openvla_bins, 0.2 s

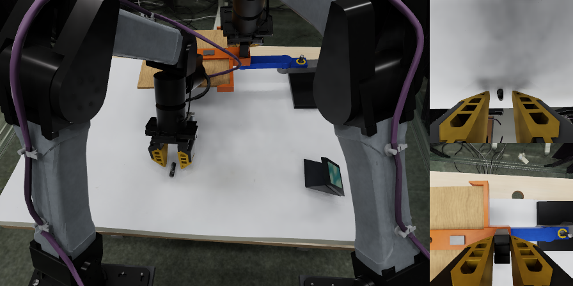R 64 -228 677, 3 16 99, 100 -2 -3, 20. L -87 40 640, -3 85 52, 99 9 -9, 30. Camera 556, -3 -58 -81

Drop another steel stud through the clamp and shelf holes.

128 128 128 128 128 128 15 128 128 128 128 128 128 82
